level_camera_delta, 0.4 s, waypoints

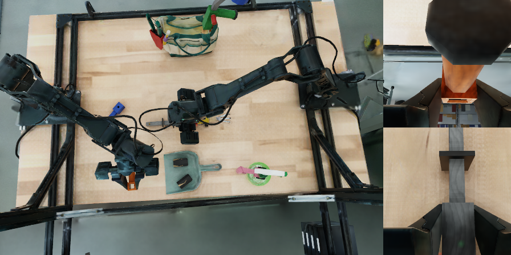R -51 958 232, -49 87 -4, -7 0 100, 26. L -195 907 8, 6 71 -70, 100 0 8, 26. Camera 986, 0 98 22, 100 1 0

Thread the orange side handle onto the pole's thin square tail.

R500500500500500500474 L502471505503501495474
